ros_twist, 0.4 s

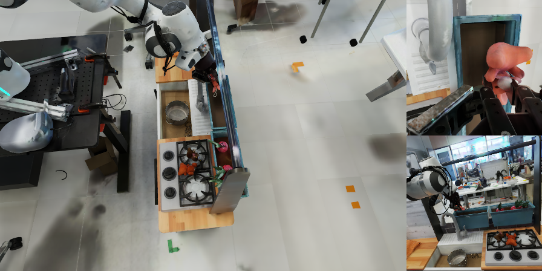R 817 -62 324, 39 -7 -92, 92 2 39, 23. Camera 717 -680 1100, 4 44 -90, 100 -7 1

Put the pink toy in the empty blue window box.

twist: {linear: {x: -0.001, y: 0.001, z: -0.063}, angular: {x: 0.01, y: 0.03, z: 0.00}}
gripper: {position: 0.000}
